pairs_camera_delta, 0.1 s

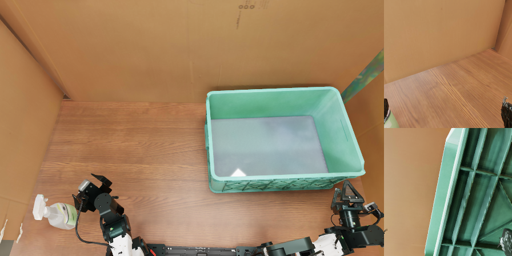R 557 222 906, 7 -87 48, 21 49 85, 95. L -415 224 944, -80 -43 42, 58 -74 35, 95. Camera 1178, -2 -44 -90

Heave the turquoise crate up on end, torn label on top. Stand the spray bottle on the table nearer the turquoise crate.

R: position x=-9 y=+18 z=+21 rotation rx=+3.1 ry=-9.8 rz=+5.7 grip=-1 | L: position x=-21 y=+37 z=+2 rotation rx=-0.5 ry=-3.1 rz=-3.9
